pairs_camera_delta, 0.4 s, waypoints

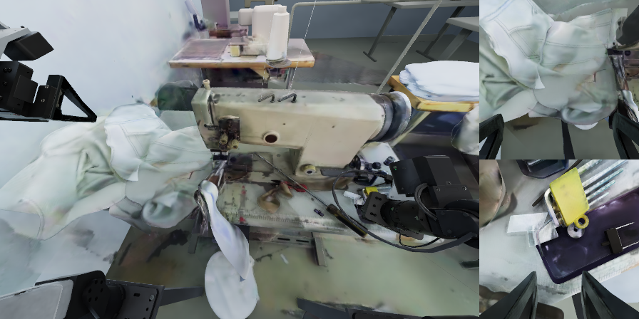R 361 142 416, 26 26 93, 87 36 -34, 42. L -322 -81 282, 9 16 98, 99 4 -10, 98. Camera 476, -5 -63 -78

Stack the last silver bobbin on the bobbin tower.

R: position x=+33 y=-10 z=+12 rotation rx=+6.1 ry=-3.9 rz=-9.4 grip=+1 | L: position x=+0 y=+0 z=+0
